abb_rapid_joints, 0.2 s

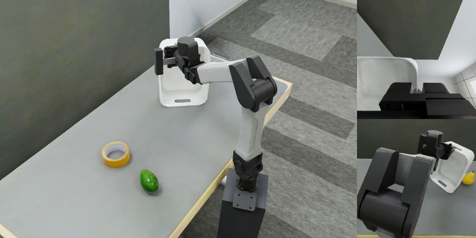R joints -41 93 61 23 16 -85, 316 -391 269, 54 -83 -14, 4 -15 99, 2. Camera 45 759 979, 18 -71 -68, -97 -25 0
MoveAbsJ [-40.9,92.9,61.0,23.2,15.9,-85.1], vmax, fine, tool0;
g_MoveTo 1.6;

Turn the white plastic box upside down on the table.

MoveAbsJ [-40.9,92.5,60.0,23.3,16.9,-85.4], vmax, fine, tool0;
g_MoveTo 0.0;
